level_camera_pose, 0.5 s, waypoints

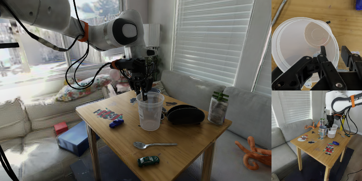R 21 291 614, 13 98 -15, -68 19 71, 34. Camera 413, -1 39 92, 100 2 0
R505573403513598485432519571034

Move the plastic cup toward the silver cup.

R505573403513598486432519571034
